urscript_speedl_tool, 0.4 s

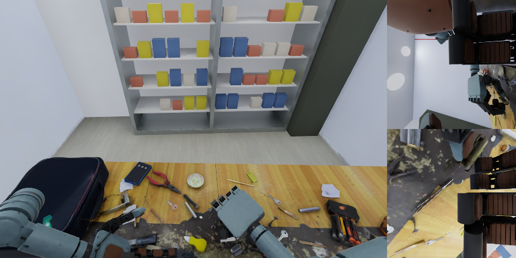R 110 618 310, 23 96 14, 18 10 -98, 15, tips -72 -79 102, -73 -109 110, -46 -107 101, -14 -81 61, 5 -92 52. L -103 477 199, 76 -61 23, 65 66 -39, 146, tips -81 47 121, -118 210 87, -92 223 82, -12 82 62, 8 92 53. Base. Camera 664, 0 61 79, 100 0 0

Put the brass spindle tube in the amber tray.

speedl(in_tool([0.166, 0.034, -0.006, -0.07, 0.03, 0.25]), a=5) # right
rq_move(233) # right
set_thumb([0.000, 0.000, 0.000]) # right
set_index([0.000, 0.000, 0.000]) # right
set_middle([0.000, 0.000, 0.000]) # right
set_ring([0.000, 0.000, 0.000]) # right
set_little([0.000, 0.000, 0.000]) # right
speedl(in_tool([0.000, 0.000, 0.000, 0.00, 0.00, 0.00]), a=5) # left
rq_move(1) # left
set_thumb([0.000, 0.000, 0.000]) # left
set_index([0.000, 0.000, 0.000]) # left
set_middle([0.000, 0.000, 0.000]) # left
set_ring([0.000, 0.000, 0.000]) # left
set_little([0.000, 0.000, 0.000]) # left
set_base([0.000, 0.001, 0.001])
